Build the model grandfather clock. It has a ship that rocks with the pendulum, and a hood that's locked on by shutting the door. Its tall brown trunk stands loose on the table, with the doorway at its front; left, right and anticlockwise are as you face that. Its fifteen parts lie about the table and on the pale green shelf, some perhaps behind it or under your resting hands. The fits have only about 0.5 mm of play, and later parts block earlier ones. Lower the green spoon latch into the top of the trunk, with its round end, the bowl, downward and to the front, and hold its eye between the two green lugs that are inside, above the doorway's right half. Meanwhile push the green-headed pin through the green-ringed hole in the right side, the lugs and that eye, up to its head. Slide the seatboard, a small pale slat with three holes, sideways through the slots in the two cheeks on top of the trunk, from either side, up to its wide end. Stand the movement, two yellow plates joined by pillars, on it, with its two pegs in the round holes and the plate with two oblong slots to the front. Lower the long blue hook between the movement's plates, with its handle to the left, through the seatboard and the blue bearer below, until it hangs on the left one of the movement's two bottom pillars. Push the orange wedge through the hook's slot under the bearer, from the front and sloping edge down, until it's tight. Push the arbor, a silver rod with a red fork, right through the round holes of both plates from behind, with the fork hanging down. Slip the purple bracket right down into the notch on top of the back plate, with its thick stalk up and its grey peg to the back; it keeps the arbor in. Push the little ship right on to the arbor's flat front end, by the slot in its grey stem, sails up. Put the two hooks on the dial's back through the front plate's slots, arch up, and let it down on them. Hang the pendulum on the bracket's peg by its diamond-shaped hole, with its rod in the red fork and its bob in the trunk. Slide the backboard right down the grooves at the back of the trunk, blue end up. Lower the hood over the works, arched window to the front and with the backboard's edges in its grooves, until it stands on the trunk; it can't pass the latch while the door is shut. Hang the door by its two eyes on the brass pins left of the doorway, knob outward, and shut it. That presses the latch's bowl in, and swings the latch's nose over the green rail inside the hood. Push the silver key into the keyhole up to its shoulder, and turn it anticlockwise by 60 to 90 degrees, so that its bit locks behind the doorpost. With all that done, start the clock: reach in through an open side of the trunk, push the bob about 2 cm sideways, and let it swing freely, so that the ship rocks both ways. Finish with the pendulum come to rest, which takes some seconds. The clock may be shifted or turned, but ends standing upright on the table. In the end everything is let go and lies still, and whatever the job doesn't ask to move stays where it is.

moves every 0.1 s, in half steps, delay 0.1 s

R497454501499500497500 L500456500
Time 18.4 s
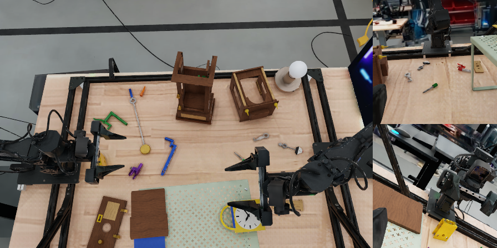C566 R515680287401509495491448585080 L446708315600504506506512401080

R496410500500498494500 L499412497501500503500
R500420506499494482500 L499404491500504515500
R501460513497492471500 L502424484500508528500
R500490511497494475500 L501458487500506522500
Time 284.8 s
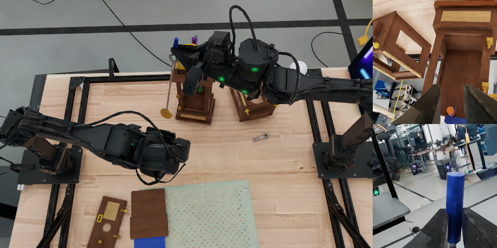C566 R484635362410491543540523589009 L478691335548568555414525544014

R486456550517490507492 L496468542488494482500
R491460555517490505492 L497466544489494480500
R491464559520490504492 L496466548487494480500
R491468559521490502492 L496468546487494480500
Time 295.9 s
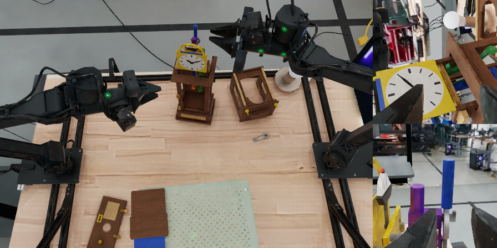C566 R509656382402500518518496598021 L472674348592522533473595512034

R517502496 L501516455506504491500
R505502498 L498514456504506491500
L497518443505508489500
L496522429505508487500
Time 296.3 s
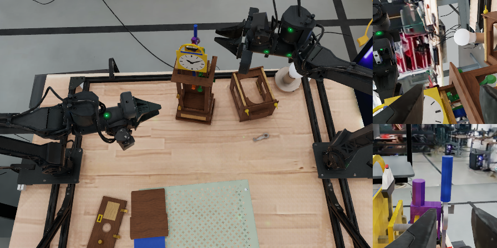C566 R511655382402500518518496598021 L472678337595514529481597517034

L496514455504504491500
L495514455501506492500
L490518444500508489500
L488522428501510487500
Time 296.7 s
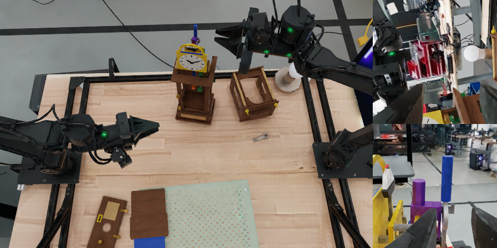C566 R511656382402500518518496598021 L472681326597507524488597519034

L491514458501506492500
L487516458499506493500
L481520447497508492500
L474524431497510490500
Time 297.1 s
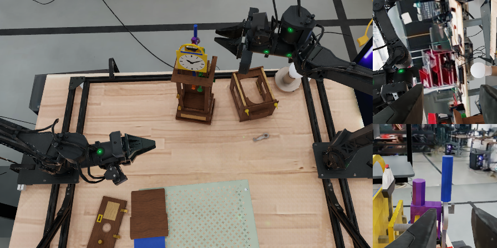C566 R511656382402500518518497598021 L469685315598501519496598520034

L482514458499506493500
L479516461496506494500
L471522454494508493500
L462526439493510491500
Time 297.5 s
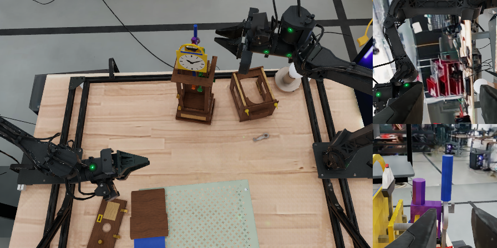C566 R511656382402500518518497598021 L464688305599496514502598517034

L476516462496506494500
L472516467495506496500
L462526461493508497500
L451530450491512496500
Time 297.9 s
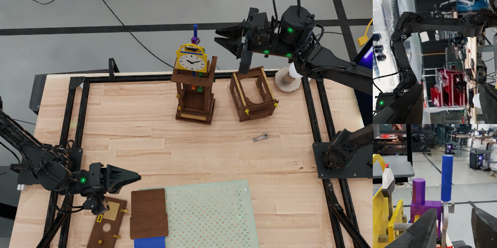C566 R511656382402500518518497598021 L458692297599492509507599513034

L470520468494508498500
L472524469494508500500
L466534462494510500500
L456542454493514501500
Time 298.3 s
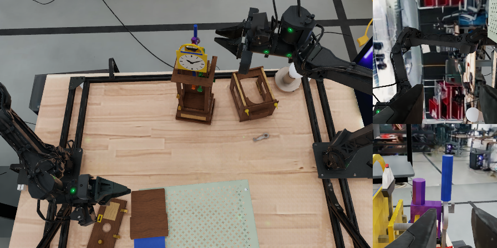C566 R511656382402500518518497598021 L451698289600491502509599508034

L474526472496508500500
L484532470498510504500
L486544460500512506500
L485552453499514508500
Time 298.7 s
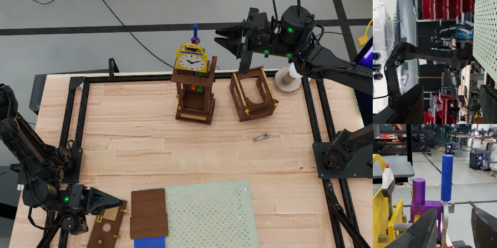C566 R511656382402500518518497598021 L447704283600492496508600506034

L490534466500508506500
L495530476500506504500
L496528477502506505500
L496528479502506505500
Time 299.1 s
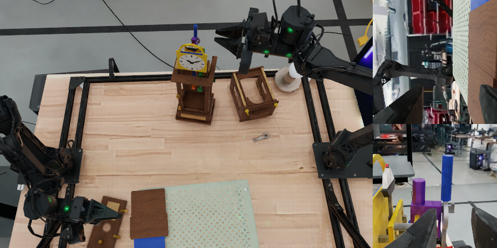C566 R511656382402500518518497598021 L445712277599497490504600506034

L497524481500506504500
L498518484
L497514486501504503500
L497512490
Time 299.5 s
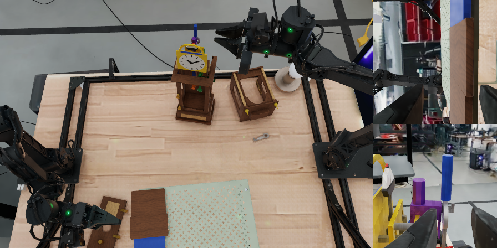C566 R511656382402500518518497598021 L445716273599499487501600506034

L499510493
L499508493499502502500
L499508493
L499508493
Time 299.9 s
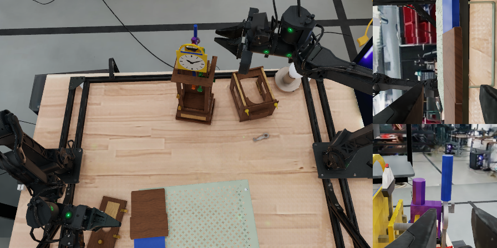C566 R511656382402500518518497598021 L444718272599501486500600507034

L500508494500502500500
L502504496
hold
hold
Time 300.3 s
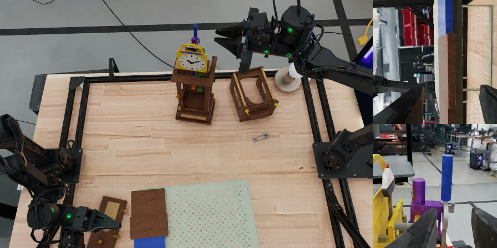C566 R511656382402500518518497598021 L444719271599501485500600507034

hold
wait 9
L517502496500500500486
L532502491500500500486
L526500493500500500491
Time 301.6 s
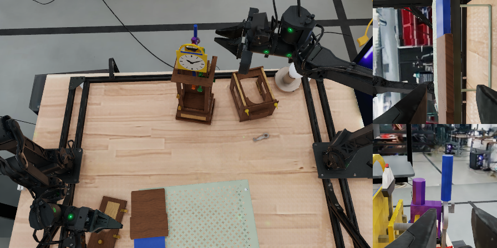C566 R511656382402500518518497598021 L447719271599501485500600507022

L519500495
L521500496
L521502496
L512500496
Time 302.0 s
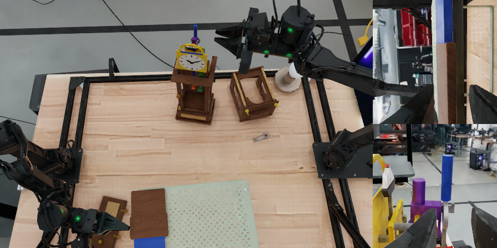C566 R511656382402500518518497598021 L451720270599502485500600507021

L510500497
L512500498
L512500498
L510498497
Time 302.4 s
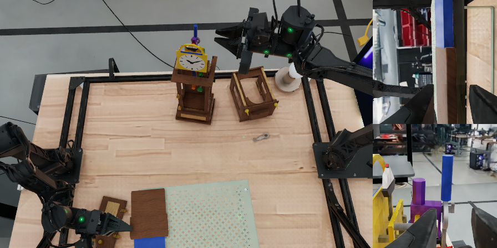C566 R511656382402500518518497598021 L453720269599502485500600507021

L509500499
L509500499
L509500499
L505498498500498500479
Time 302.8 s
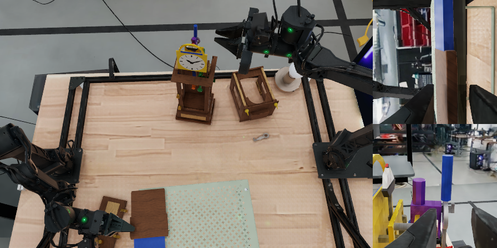C566 R511656382402500518518497598021 L455720269599502485499600507021

L501498498500498500480
L500498500500500500491
L499502502500500500495
L500502500500500500495
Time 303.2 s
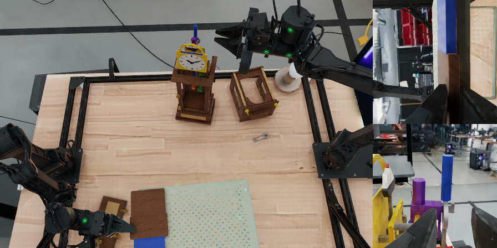C566 R511656382402500518518497598021 L455719269599501485500600507007

L500500500500500500495
hold
hold
hold
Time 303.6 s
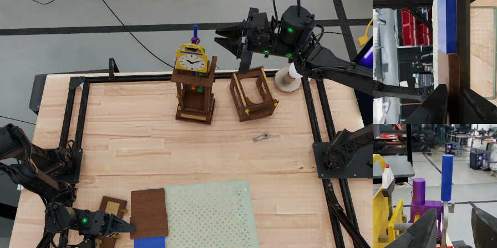C566 R511656382402500518518497598021 L455719269599501485500600506007

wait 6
R502502494513504490500 L500478500
R503508493526510483500 L500456500
R503506493531510482500 L501436498
R502504494525508486500 L504424495
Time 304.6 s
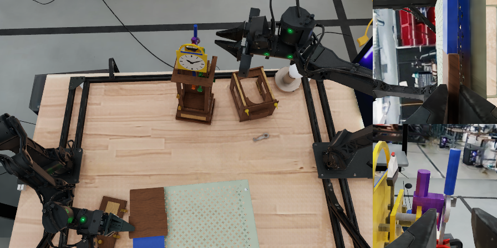C566 R512656380402505521520484597021 L455715269599502485499600508006

R503502493522508487500 L504420495
R502500494515506491500 L501450498
R503504497515504491500 L507452514494498498495
R503504497517506490500 L515440526488496497495
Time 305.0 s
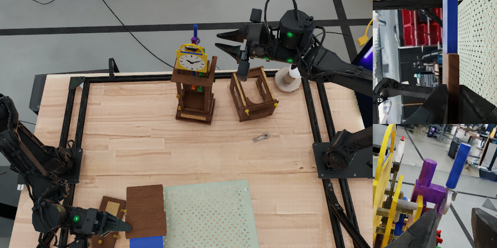C566 R512657379404510526522470593021 L456703269599502485499600507006

R502504494522508487500 L518428529486496498495
R502504496514506493500 L511452520490498498495
R502504496515504491500 L514460529486496497495
R503506497517506490500 L519456544480494496495
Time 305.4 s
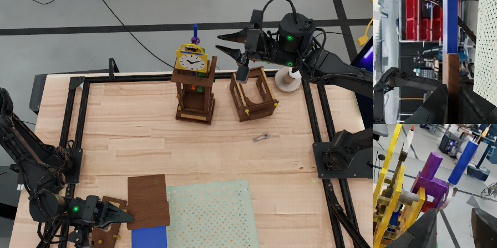C566 R512658378406513531522457587021 L459693274599500488500600500006

R502504494522506487500 L524444553474492494495
R502504496515504491500 L515460536483496495495
R502504496515504491500 L513462538483496493495
R503504497518506488500 L515458549480496492495
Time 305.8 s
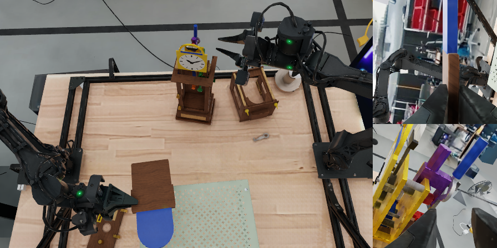C566 R513658377408516535521445581021 L463686282600496492503599487006

R504504495520508487500 L517450559476494490495
R503502497515506491500 L510462539483496493495
R502504496515504491500 L513460538483496493495
R503506497517506490500 L517452544478496491495
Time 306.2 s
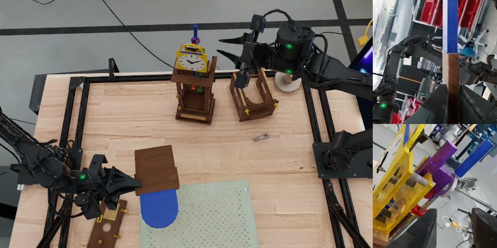C566 R513659376410518540520435573021 L465680290600492497507597475006

R503506493522506487500 L521442554475496488495
R503504497515506491500 L514460536482498491495
R503502497515506491500 L514460534484498491495
R502504494518506488500 L518450540480498490495
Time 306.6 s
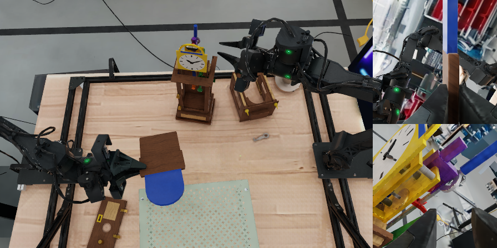C566 R514660375413519545517425564021 L469671299599486501514591462006

R504506495522506487500 L524440548477498488495
R502506496515504491500 L517460533484500491495
R503504497515504491500 L517460533484500491495
R504502495517506490500 L522452541483500489495
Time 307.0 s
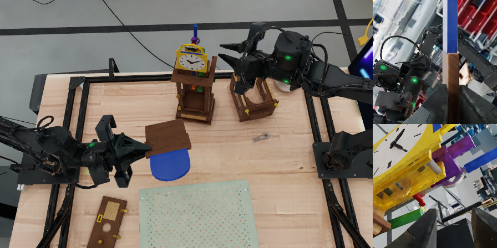C566 R514661373416520550512417554021 L474663306598481504519585451006

R505506493520508487500 L527442550479500487495
R502502494515506491500 L518462531486500492495
R503502497515504491500 L519462534486502492495
R504504495518506488500 L523454544485502490495
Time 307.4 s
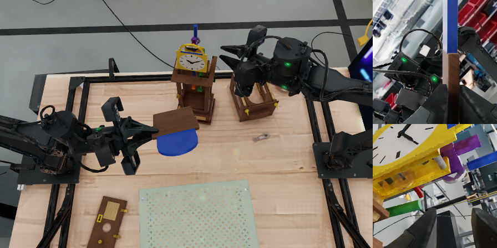C566 R514661372419519555508410543021 L479656313597476508524578442006

R505506493520506487500 L528446554483502489495
R503504497515506491500 L517462533489502491495
R500502500506502496500 L515464536489502491495
L518458546487502490495
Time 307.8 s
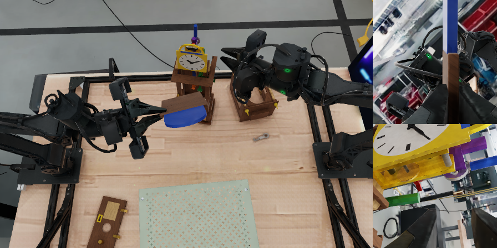C566 R515662371422518560503405533021 L484649321595472509527570434006

L522450558486502488495
L513464538490502492495
L510466539492504493495
L510456549489504491495
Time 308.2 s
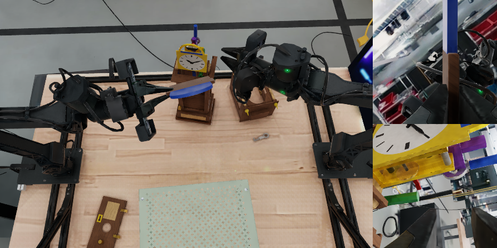C566 R515662371422518560503405533021 L488642330594468511530563428006

L513450559487506488495
L508464538492504493495
L505466541492504493495
L506460550490504492495
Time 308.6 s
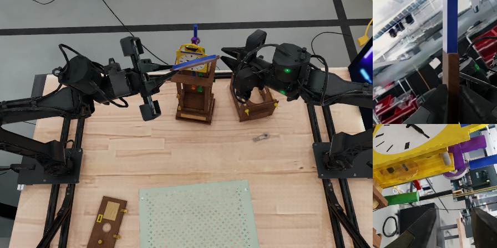C566 R515662371422518560503405533021 L491635340593464511531556423006

L504454564489504489495
L501464539493504491495
L499468540494504493495
L499462551492506493495
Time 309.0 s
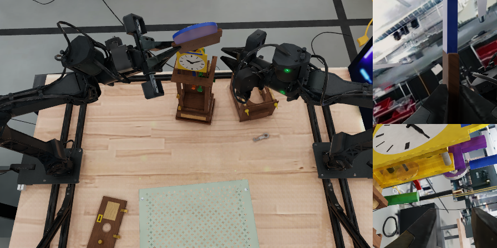C566 R515662371422518560503405533021 L492628350591460511532549419006

L497456566490506492495
L497466540494506493495
L495472543495506496495
L493472555493508495495
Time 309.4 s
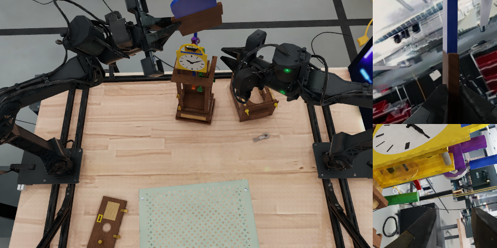C566 R515662371422519560503405533021 L492622360590457510530543415006

L491468570490510494495
L494478543493506495495
L496496542494510500495
L499512556490514503495
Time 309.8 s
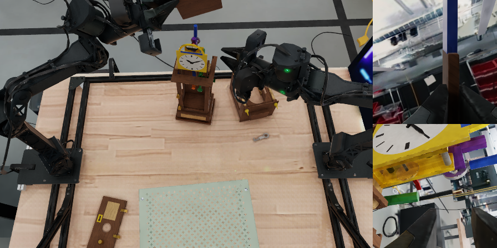C566 R515662371422519560503405533021 L492619371589456508526537411006

L499520571487516506495
L498512542492510503495
L501526529491512505495
L505542530488514508495
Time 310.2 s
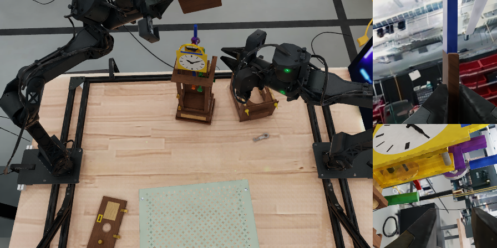C566 R515662371422519560503405533021 L492623381591459503517530406006

L508556540485518511495
L505538526491512507495
L504538517493510508495
L504552517489512511495
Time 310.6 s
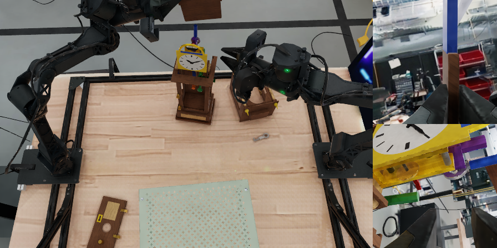C566 R515662371422519560503405533021 L493633386594465498506522403006

L506568522487516512495
L503546514491512507495
L501542509491510507495
L498548506490510509495
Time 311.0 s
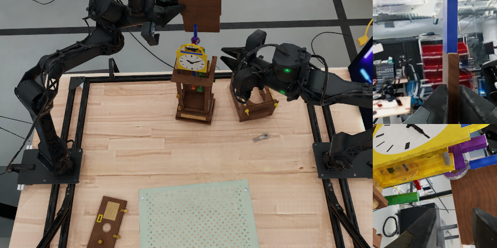C566 R515662371422519560503405533021 L493644389596471492496514401006

L498550506490510509495
L498540506493508508495
L498524504496506505495
L498518495
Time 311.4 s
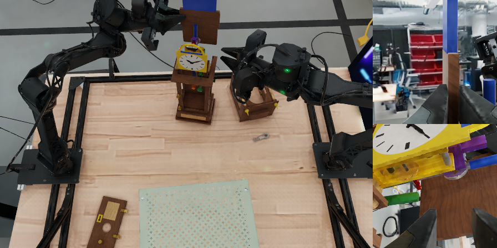C566 R515662371422519560503405533021 L493654390597477488489506401006

L494512487
L495510485
L496506488500500500495
L497504490
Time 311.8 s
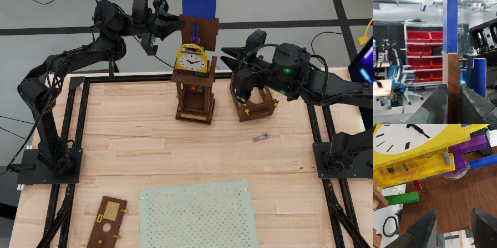C566 R515662371422519560502405533021 L492657388597478487488505401006

L497502492
L497500492
L497502492500500500495
L497502492
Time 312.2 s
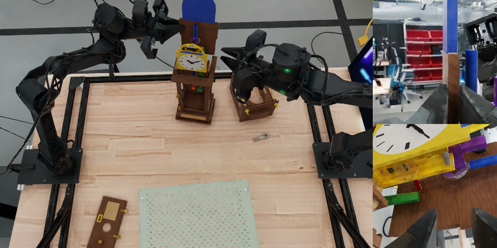C566 R515662371422519560502405533021 L492659386597478487488505401006

L498498495
L499496497
L499494497
L498494499
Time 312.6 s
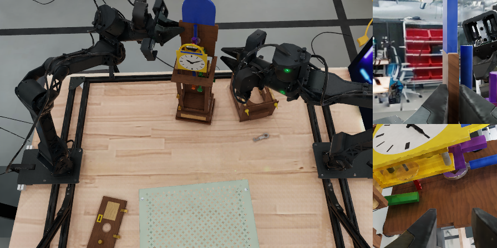C566 R515662371422519560502405533021 L492659385597478487488504401006

hold
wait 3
L497498501
L497500501
L497504501
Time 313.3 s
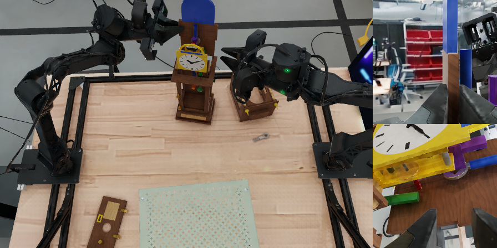C566 R515662371422519560502405533021 L491659386597478487488505401006

L500508500
L500518500
L500524500
L500532500
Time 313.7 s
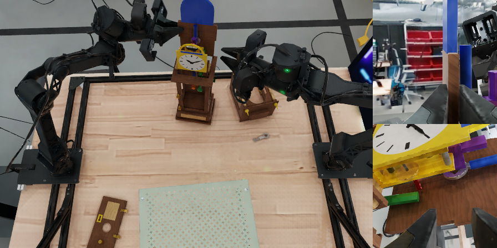C566 R515662371422519560502405533021 L491661385597478487488506401006

L502536501
L502540501
L502542501
L499540502
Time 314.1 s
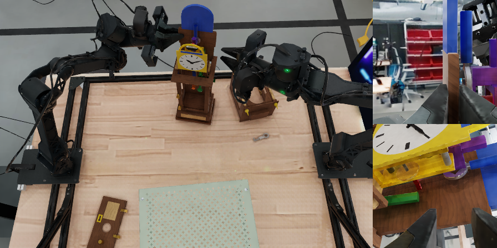C566 R515662371422519560502405533021 L491668386597478487488505401006

L500538500
L500524500
L502522501
L500522500
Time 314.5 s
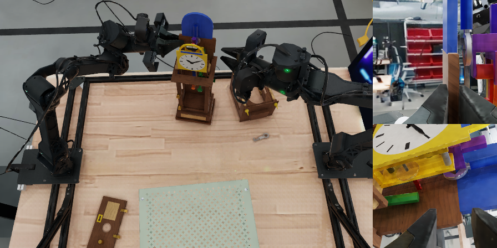C566 R515662371422519560502405533021 L491673386597477487488506401006

L501524498
L502520501
L502520501
L502522501
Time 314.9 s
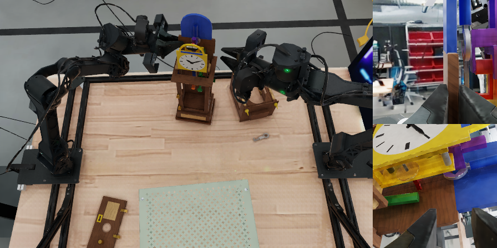C566 R515662371422519560502405533021 L490674386596476488489507401006

L502524501
L502528501
L502528501
L502530501494500504495
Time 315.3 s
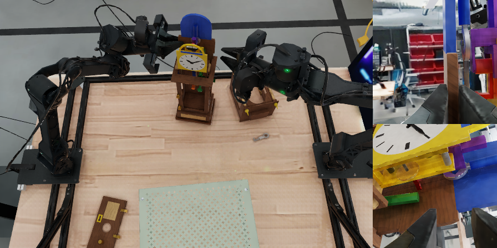C566 R515662371422519560502405533021 L490674386596474488490508401006

L502530501494502504495
L502528501496502505495
L502524501496502505495
L502526501495502507495
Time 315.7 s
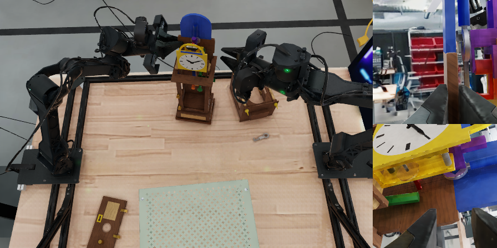C566 R515662371422519560502405533021 L490674386596473489491508401006

L502526501495502507495
L502526501495502507495
L502528501495502507495
L503526499496502505495
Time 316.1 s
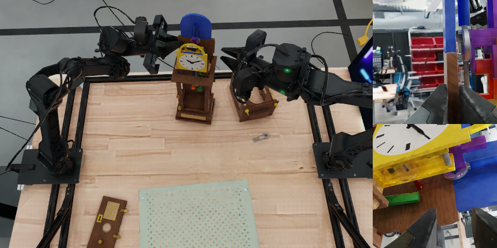C566 R515662371422519560502405533021 L490674386596473489491508401006

L502526501496502505495
L504528500495502507495
L504528500495502507495
L503526499495502507495
L502526501495502507495
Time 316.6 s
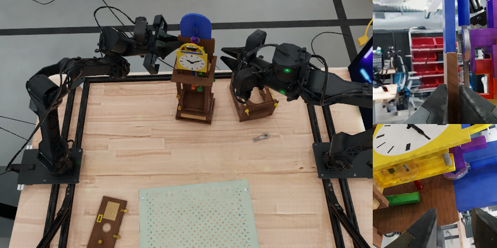C566 R515662371422519560502405533021 L490674386596473489491508401006

L504526502496502505495
L504526500496504505495
L503528499495504507495
L502526501495502507495
